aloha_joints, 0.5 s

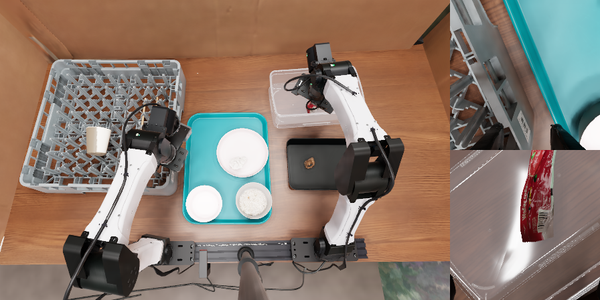R joints 5 119 105 -60 11 38, 472 -254 150, 29 -18 -94, -57 -82 -2, 86. L joints -10 82 65 -63 0 14, 275 200 159, 16 -3 -99, -43 -90 -4, 31. Camera 38 30 914, 32 2 -95, -3 -100 -3
[-0.168, 1.436, 1.140, -1.098, -0.008, 0.245, 0.33, 0.079, 2.082, 1.828, -1.055, 0.198, 0.668, 0.92]

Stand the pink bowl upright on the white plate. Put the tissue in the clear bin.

[-0.328, 1.275, 0.955, -1.055, -0.042, 0.190, 0.34, 0.199, 1.850, 1.600, -0.998, 0.134, 0.705, 0.92]
